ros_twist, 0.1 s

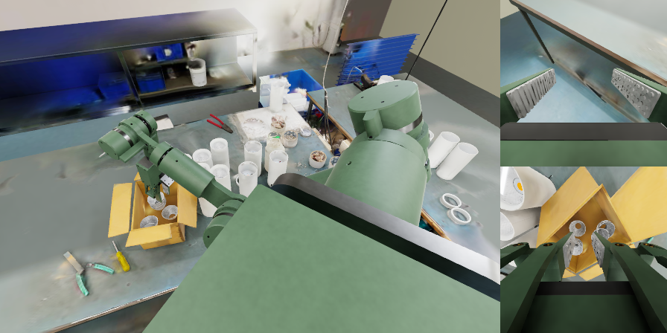R 603 -300 224, 20 1 -98, -7 100 0, 29. L 605 417 106, 72 0 -69, 0 -100 1, 85. Base. Head -58 48. Camera 85 -54 904, 36 -57 -74, -84 -54 0

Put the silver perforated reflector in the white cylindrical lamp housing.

right_twist: {linear: {x: 0.124, y: 0.082, z: -0.153}, angular: {x: -0.01, y: -0.05, z: 0.01}}
right_gripper: {position: 0.030}
left_twist: {linear: {x: 0.000, y: 0.000, z: 0.000}, angular: {x: 0.00, y: 0.00, z: 0.00}}
left_gripper: {position: 0.085}
cmd_vel: {linear: {x: 0.001, y: 0.000}, angular: {z: 0.01}}
head: {pan: 0.00, tilt: 0.00}
